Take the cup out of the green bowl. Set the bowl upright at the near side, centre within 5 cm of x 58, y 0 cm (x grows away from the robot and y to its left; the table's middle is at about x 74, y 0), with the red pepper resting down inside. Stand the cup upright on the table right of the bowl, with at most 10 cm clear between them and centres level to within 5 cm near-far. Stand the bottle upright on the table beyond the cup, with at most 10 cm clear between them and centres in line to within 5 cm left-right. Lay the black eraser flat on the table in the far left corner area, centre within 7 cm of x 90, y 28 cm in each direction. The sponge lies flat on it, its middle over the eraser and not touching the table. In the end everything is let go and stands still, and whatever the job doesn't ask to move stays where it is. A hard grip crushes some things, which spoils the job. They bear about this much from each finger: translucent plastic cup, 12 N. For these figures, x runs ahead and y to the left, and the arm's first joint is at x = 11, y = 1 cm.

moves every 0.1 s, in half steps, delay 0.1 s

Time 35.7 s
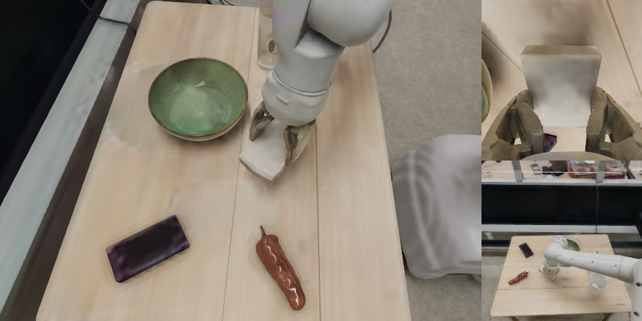C562 R511623315483596479423501564065e581520394

R447504453501510499490
R446504452500510500490
R446504452500510500490
R447502453500510500490
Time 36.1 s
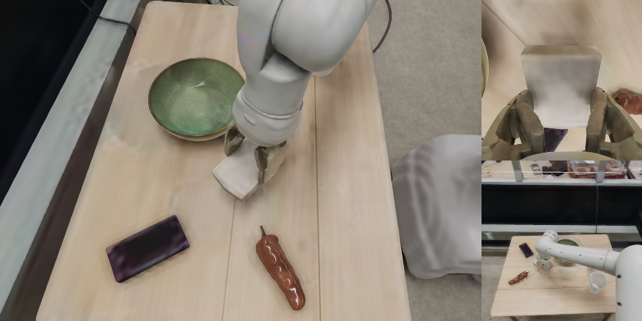C562 R500623307482596481428500570065e572523385

R446502452500512500490
R447504453500512500490
R447504450500510500490
R447504453501510499490
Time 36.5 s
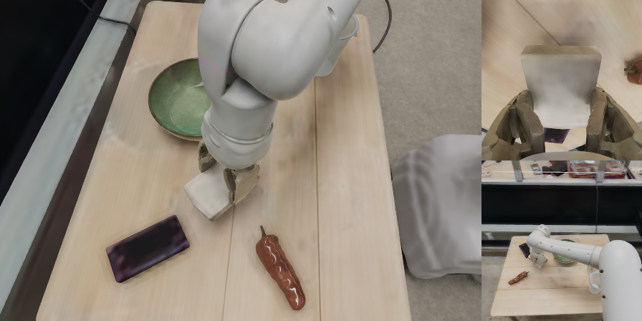C562 R488622298480596482435501576065e564526374

R446502452501510499490
R447502450500510500490
R447504450500512500490
R447504453500512500490
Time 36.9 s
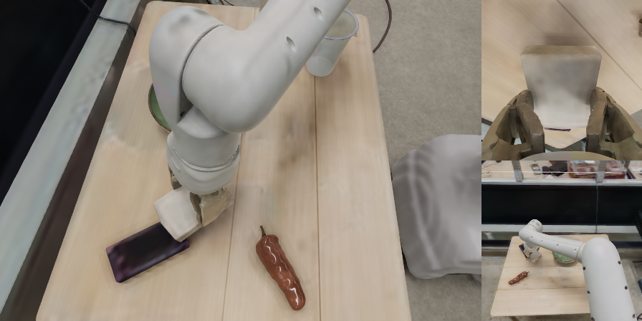C562 R476622288479596484442501582065e556530361

R447504450500510500490
R447504450501510499490
R447512450501512499490
R449518449500510500490
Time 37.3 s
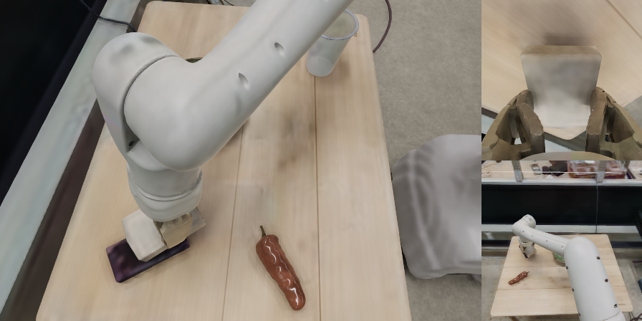C562 R466622281478596486449500586065e552534350

R467530463500508500490
R480536475500506500490
R491534490
R496528496
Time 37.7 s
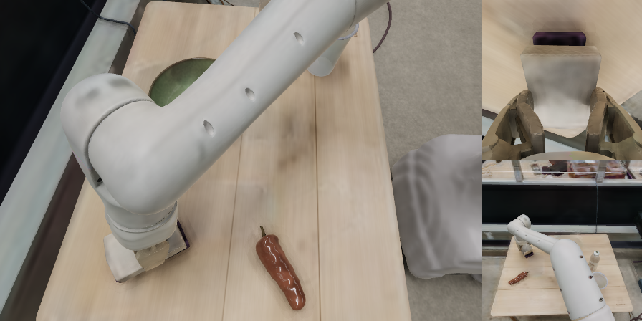C562 R460627276477596487452501588065e549539341

R499518499500502500531
R500508500500502500531
R500502500501500501525
R500502500501500501506
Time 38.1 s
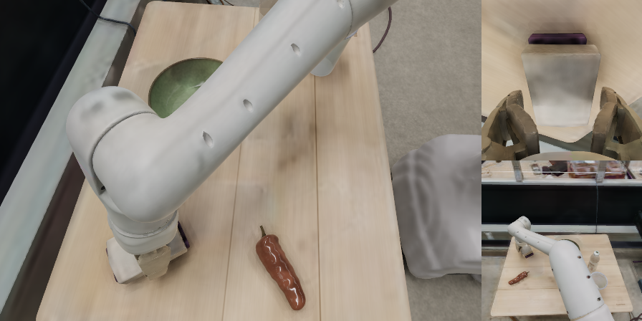C562 R460630275477596487453501588094e548539341

R505476503
R512450508
R517420525500500500460
R523404538500500500460
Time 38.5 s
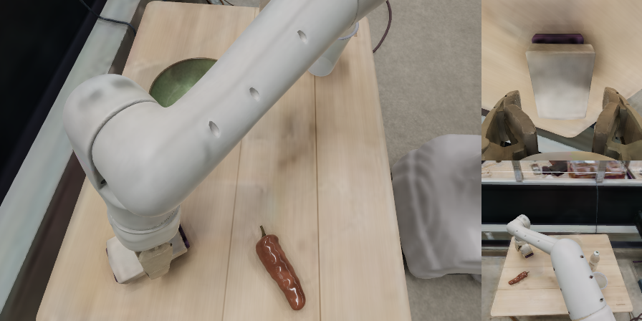C562 R463622277477597488452500588080e550535343

R513434529499502501472
R501474513499502501491
hold
hold
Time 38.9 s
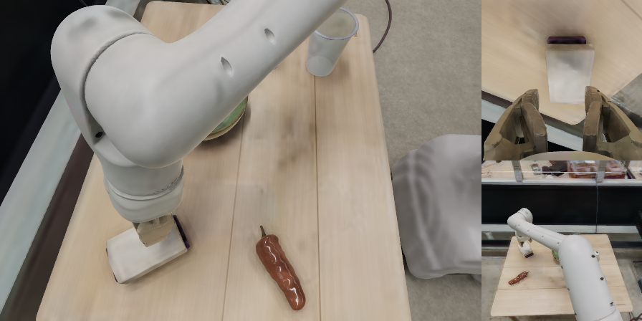C562 R464613281477596487453500588052e552529348

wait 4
R509504510506502497500e500492497
R531514547520512493500e503472497
R554518599537524488500e507448499
R564512647549534486500e511430498
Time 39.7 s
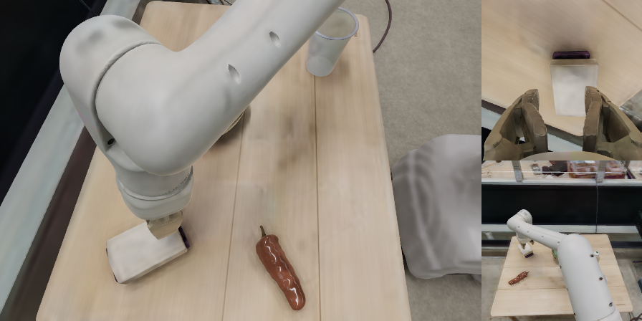C562 R471617291483598502462491592052e553524348

R563496672553540490500e516424499
R553482664548538494500e517432498
R536480612533524498500e513454499
R511486549514510501500e507478499
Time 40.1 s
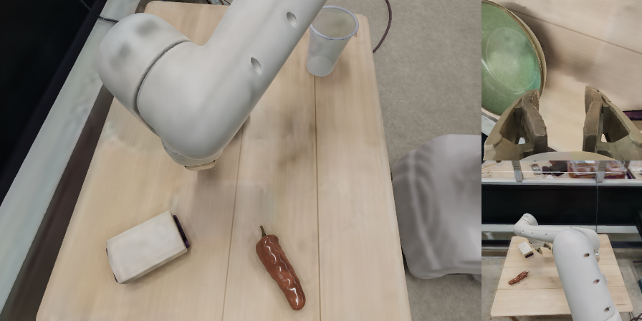C562 R483616321494593536484463592052e555513347

R501494510
hold
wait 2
R498520510
R498542518
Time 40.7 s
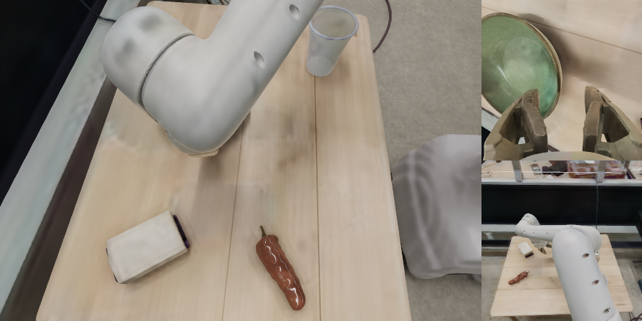C562 R483616322493593536485463592052e555513347

R500554527
R498554528e492514497
R500546524e492508491
R499536517
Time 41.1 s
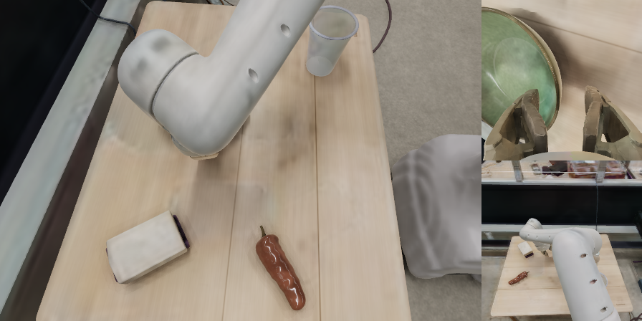C562 R482626327493593536485463592052e554515348

R501520507501500499460
R501508504500500500460
R499500501500500500462
R499500501500500500481
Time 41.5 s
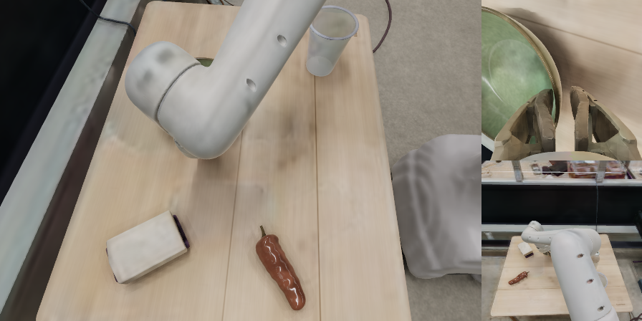C562 R483629328493593537485463592007e553516347

R500500500500500500494
R500500500500500500494
R500500500500500500494
R500488500
R500476500
R499458501
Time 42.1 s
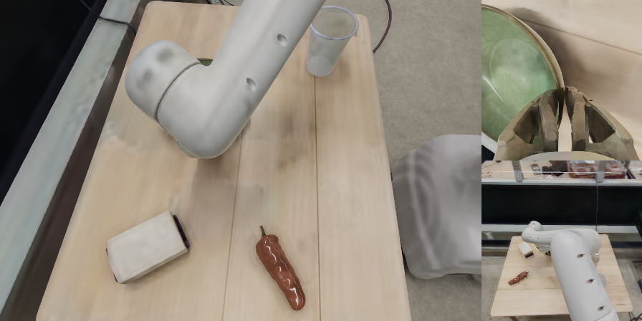C562 R483628327494593537485463592007e554515347

R497446503
R497462503e510468493
R497482503e506480492
R496490504
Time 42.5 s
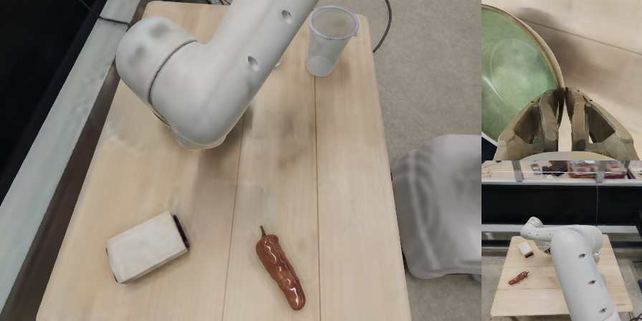C562 R483622327494593536485463592007e555512347

R494492503
R496492504
R496492504
R497494503
R497496503
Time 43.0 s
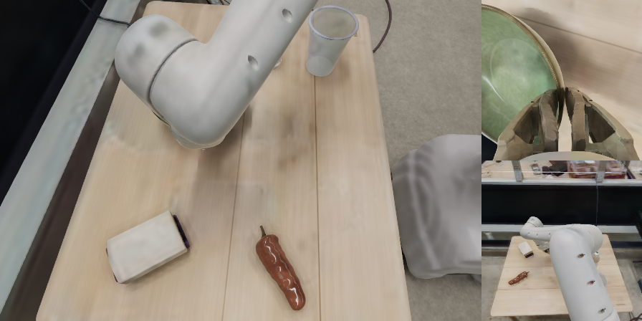C562 R483621327494593537485463592007e555510347

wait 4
R526500493
R553500487500504500494
R570502483499508499494
R569500487499508499494
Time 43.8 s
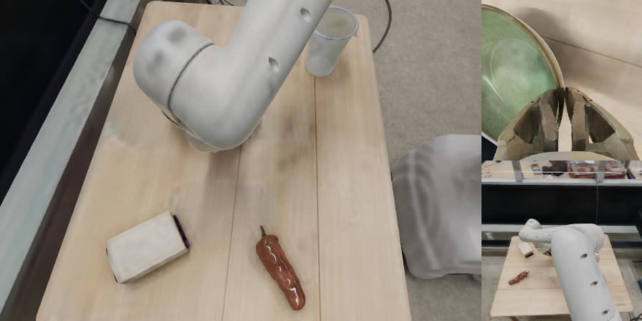C562 R491621325495593537488462592007e557507348

R570500485499508499494
R569500484499508501494e518466502
R570502483499508501494e518466500
R572498484500508500494
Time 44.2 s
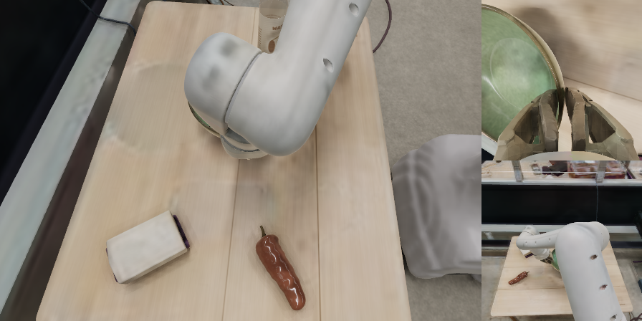C562 R506621322497593537495463593007e561501350

R572500481500508497494
R572502481499508499494
R572502484499508499494
R573500486499508499494
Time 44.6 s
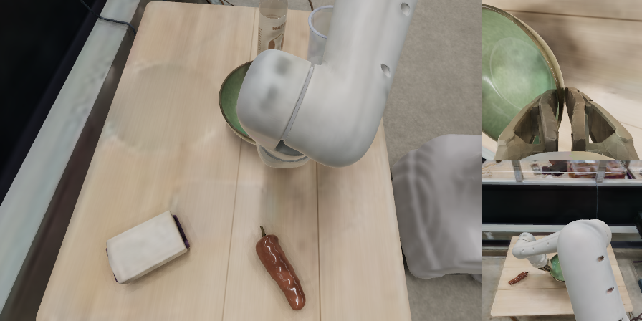C562 R520621319499593537501463593007e564497350

R573502486499508499494
R573502486499508499494
R572508484501508499494
R570514485501508499494
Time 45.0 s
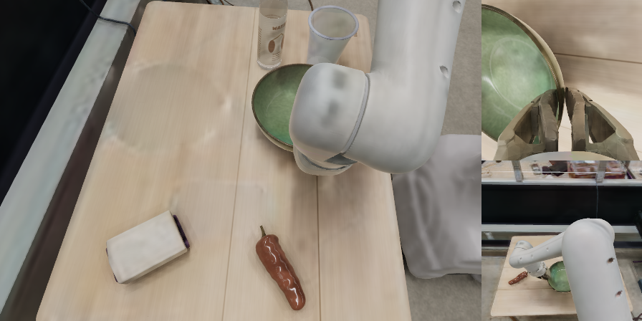C562 R532622317501593537507463592007e565496351

R555524486
R539530489499504499494
R523532496
R516528497
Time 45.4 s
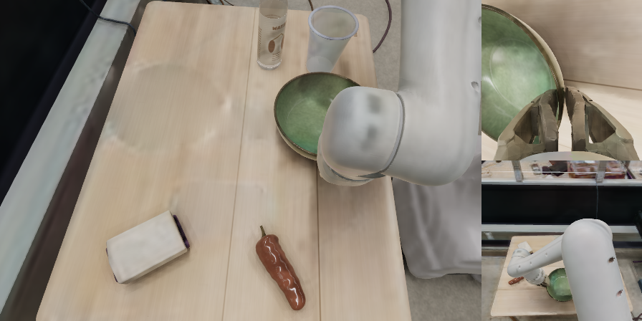C562 R539627315502593537510463592007e565496350

R509518498500500497539
R508510500500500497539
R508508500500500497529
R507508499499500499509
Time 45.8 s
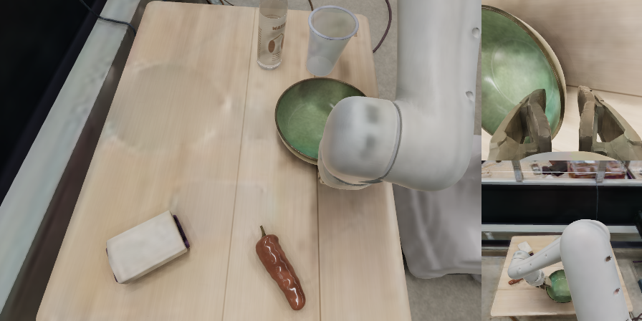C562 R539628315503593537510463592044e564497350

R507492493
R508476488
R505454479499500499533
R507442472499498499533
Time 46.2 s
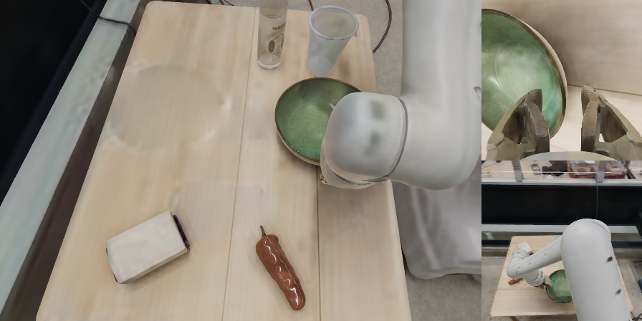C562 R540623313503593537510462592058e566495350

R517434468500498500520
R527432470
R521460481
R509488492
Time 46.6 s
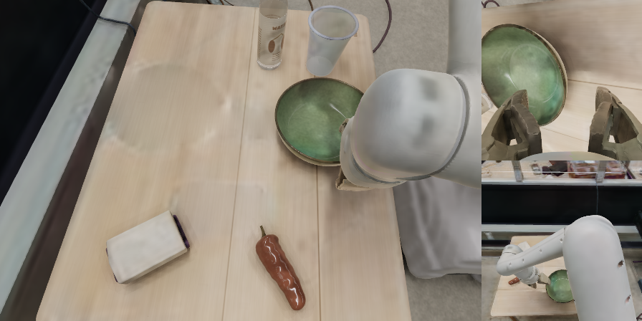C562 R543611309503593537509463592078e570489350

R506504497
R506504497
R506504497
R506504497
R504502499
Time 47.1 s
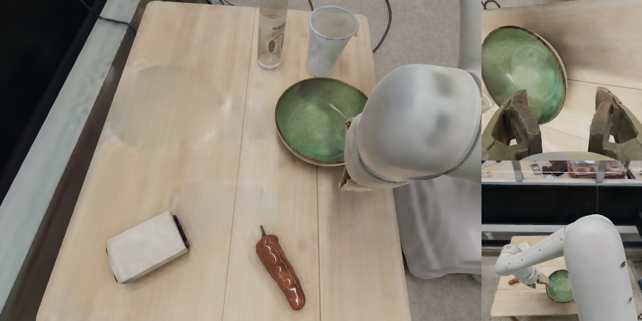C562 R543611308503593537509462592078e570489350

hold
hold
hold
R497502494499504501500e499502501
R489506475494514505500e493510498
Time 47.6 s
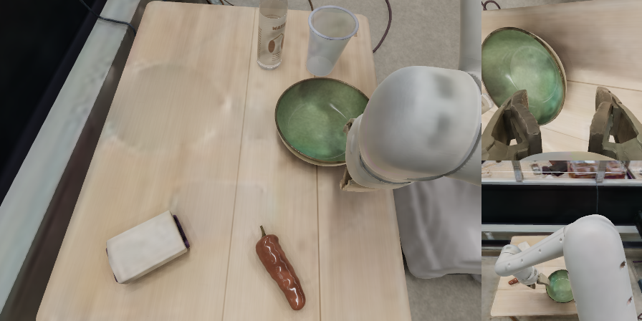C562 R544611308503593537510463592078e570490349

R474512450488526511500e485520495
R463516431484536515500e478528490
R458520417481544515500e472536487
R453522408478552514500e470542484
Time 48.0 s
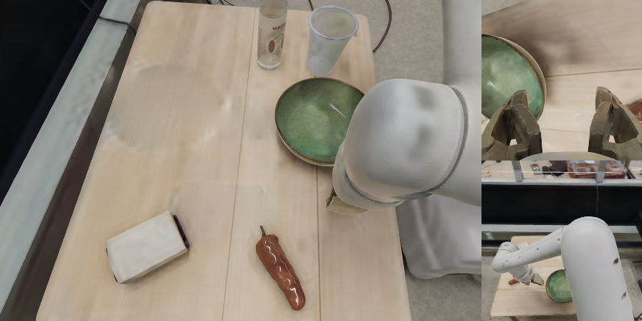C562 R537614295502596526537475589078e566494348

R449524404477556513500e468548483
R446522406478558512500e468550483
R447520414478558509500e471548483
R450518424480552507500e474544486
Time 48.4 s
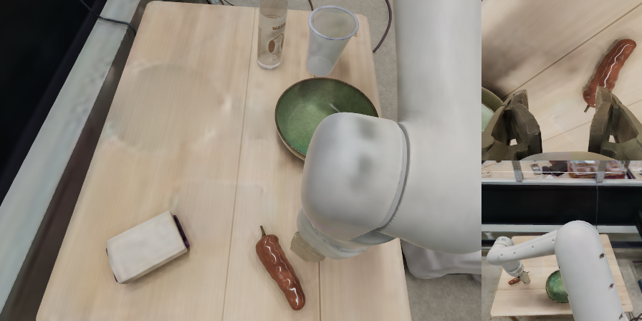C562 R526618276501600509573493568078e560503345

R457514440483544505500e479538489
R467510454487534501500e484530491
R479506473493520501500e491520492
R491504487499508501500e496508496
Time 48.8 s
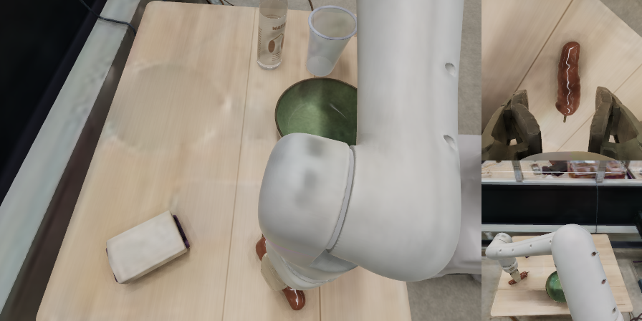C562 R519620267500600500588500548078e557509343

R497500497
hold
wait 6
R499524501
R499548501
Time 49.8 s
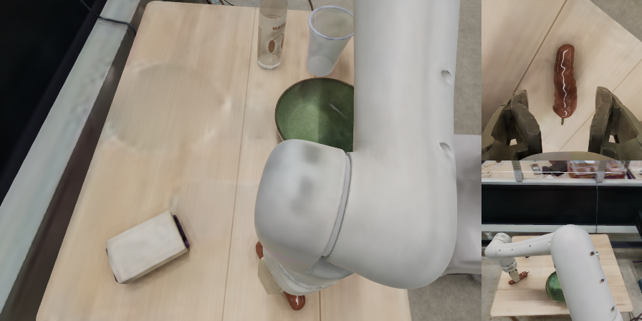C562 R519621266499600500588501547078e556511342

R501564501
R504564502
R504554502
R504544502
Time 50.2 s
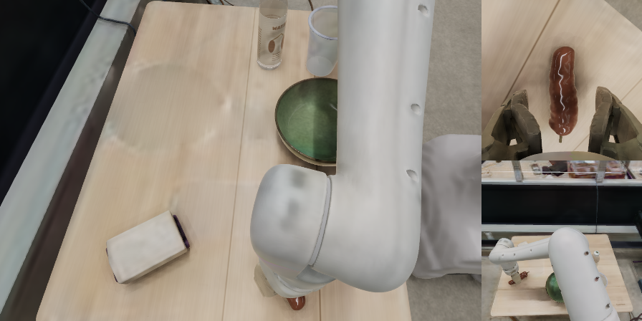C562 R518634267499600500588501547078e554516341

R504526502499500499460
R503510503499500499460
R500502503500500500460
R501502501500500500460
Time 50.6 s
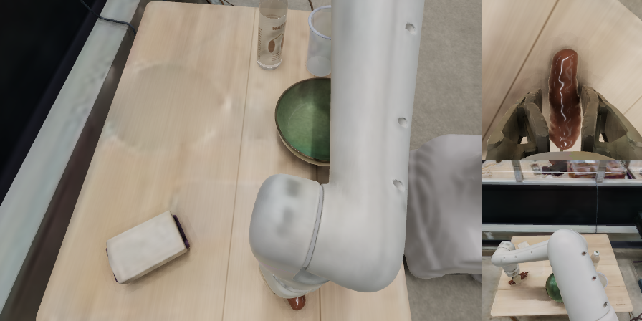C562 R519636267500600500589501546033e553518341

R501502501500500500467
R501502501500500500471
R501502501500500500471
R501502501500500500471
R501486501
R500472500
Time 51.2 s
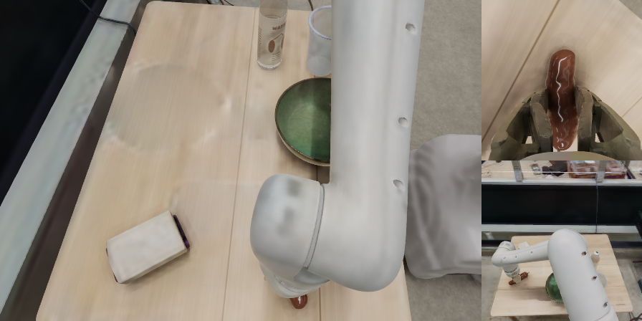C562 R519636267500600500589500547030e553517341

R499452499
R499440499
R497426497
R497420497
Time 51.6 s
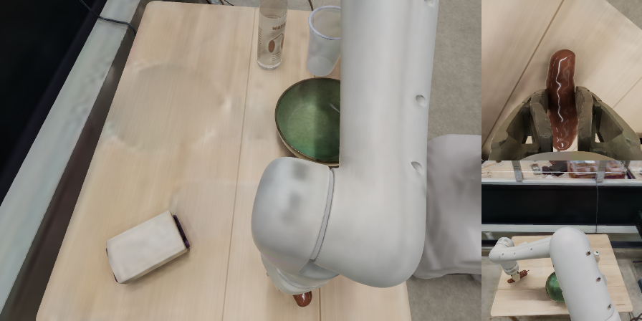C562 R519625267500600500589500546030e555512342

R496448496
R496480496
hold
hold
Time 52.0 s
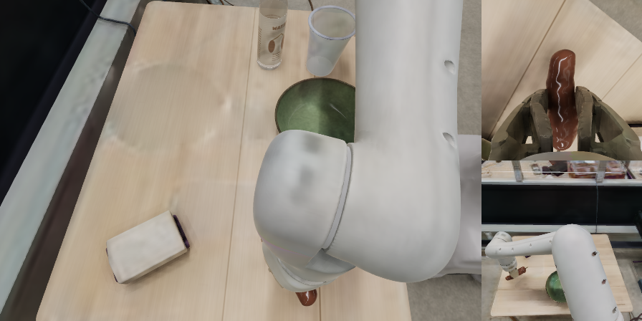C562 R519618267500600500588500547030e559507345

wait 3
R506482519
R512464537
R515462559
R518472565
R520484571
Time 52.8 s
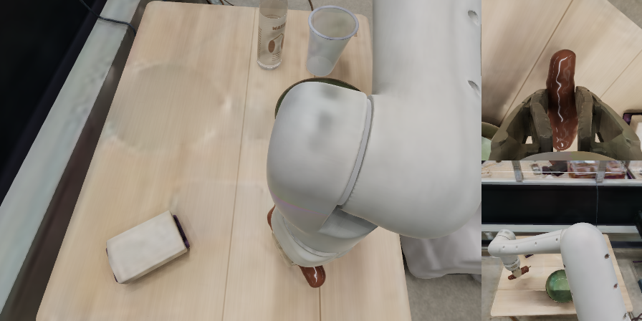C562 R522612276500600500588500547030e562503352

R520490571
R522496572
R522498572
R522500572
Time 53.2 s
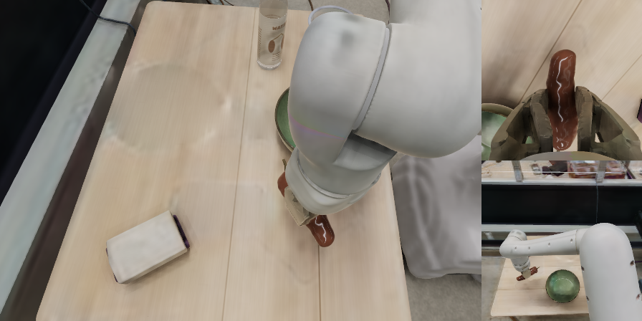C562 R527611289500600500588501547030e569499362

R522500572
R522500572
R522500572
R522500572
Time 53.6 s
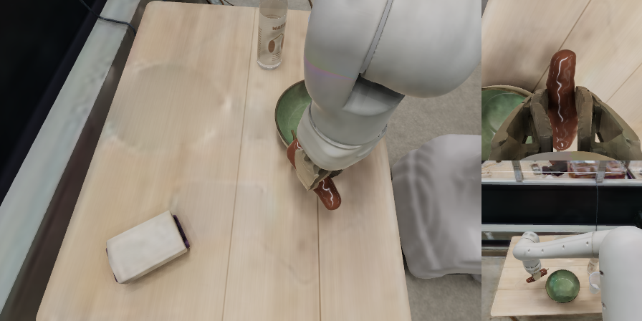C562 R531611304500600500588501547030e577495373

R522500572
R523500573
R524500572
R524500572
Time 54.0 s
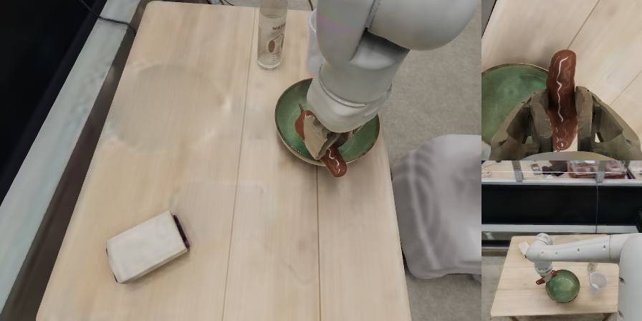C562 R535611316500600500588501547030e585493380

R523502571
R523508571
R523514571
R519534558
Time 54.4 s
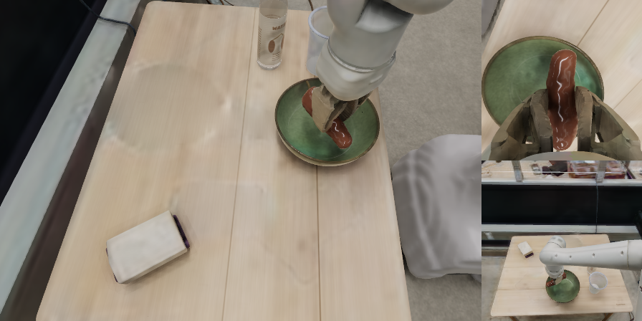C562 R540612329499600499588501547030e592492387

R514550546
R513566529
R509572519
R508566509
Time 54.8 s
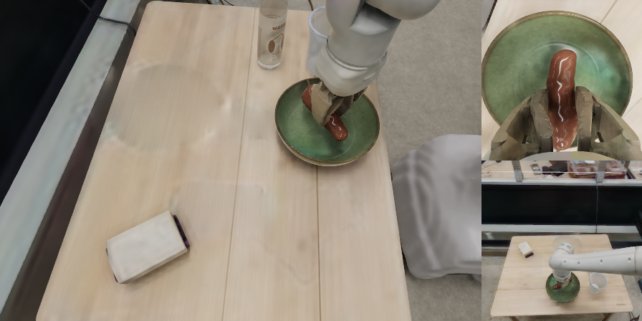C562 R541623335499600500588501547030e592495391

R507554505
R504540502
R504532502
R504518502501500499533
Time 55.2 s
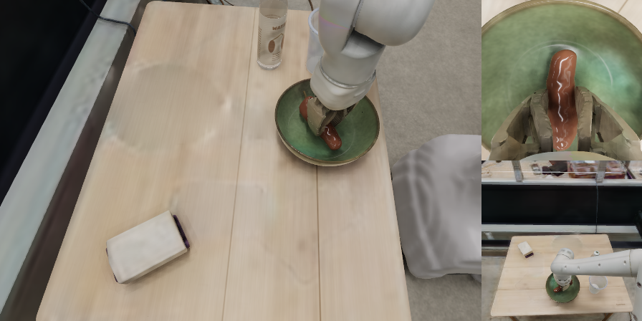C562 R541632336499600500588501547032e588500391

R504510502501500499533
R504506502501500499527
R503506503501500499507
R503480503
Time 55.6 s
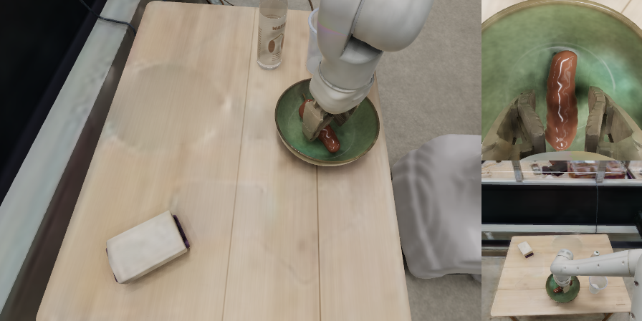C562 R541632335500600500588500547061e588500391

R503454503
R499418501
R497398503
R493388501
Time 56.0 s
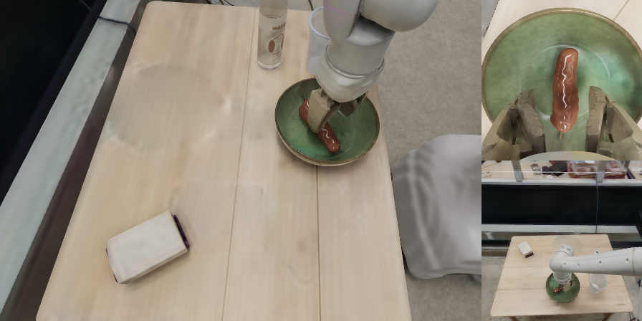C562 R543619336501600500588499547061e593493390

R494388503
R496432501
R496476501
hold
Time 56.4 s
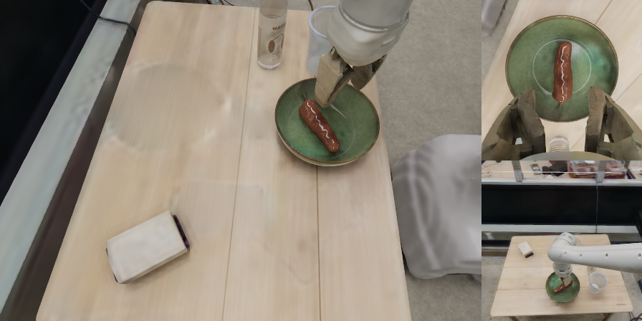C562 R542605336500600500588500547061e601486390

hold
hold
hold
hold
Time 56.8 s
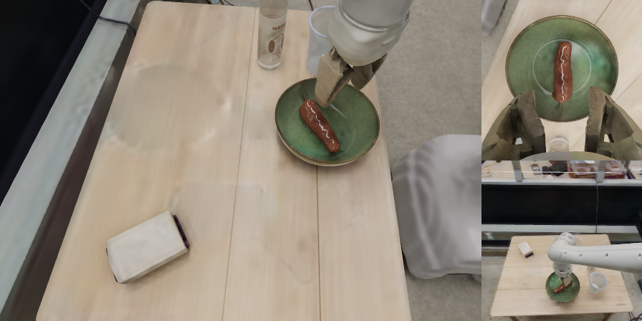C562 R542605336500600500588500547061e601486390

hold
hold
hold
hold
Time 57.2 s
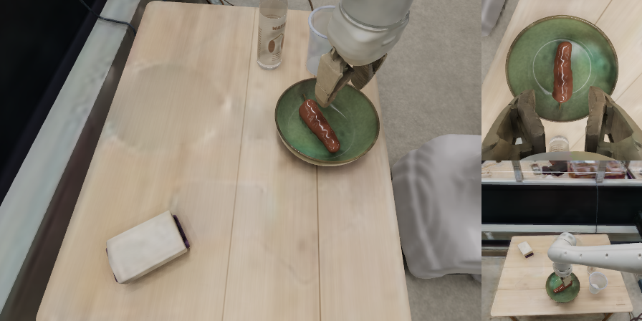C562 R542605336500600500588500547061e601486390

hold
hold
hold
hold
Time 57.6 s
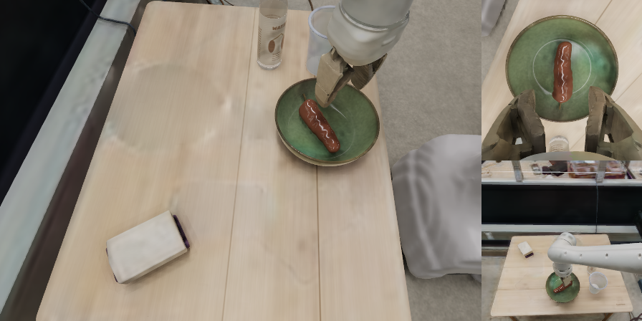C562 R542605336500600500588500547061e601486390

done
